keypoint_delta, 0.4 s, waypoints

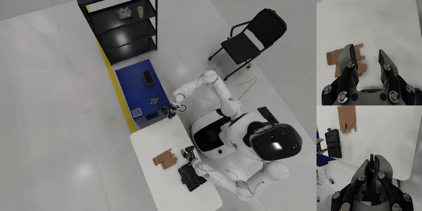R 126 1322 293, -21 72 -66, -36 57 74, 10. L 245 1360 -14, -45 67 60, 89 34 30, 42. Camera 1531, 0 95 30, 100 0 0

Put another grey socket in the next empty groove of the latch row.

R547552456518425455521422427 L492496572511449546505436551
